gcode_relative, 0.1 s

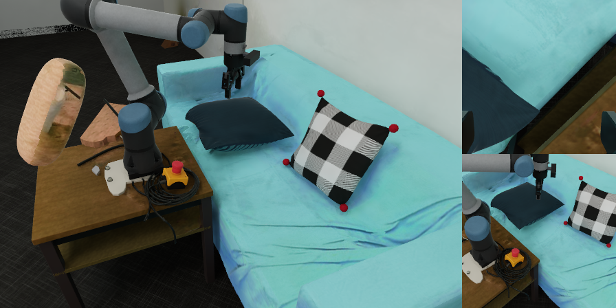R 364 -57 402, -2 4 -100, -74 -67 -1, 85. Camera -90 -1119 932, 32 75 -58, 92 -39 0

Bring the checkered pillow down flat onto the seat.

G91 G1 X13.6 Y-19.0 Z-11.2 A1.0 B0.4 C-2.3 S84.9
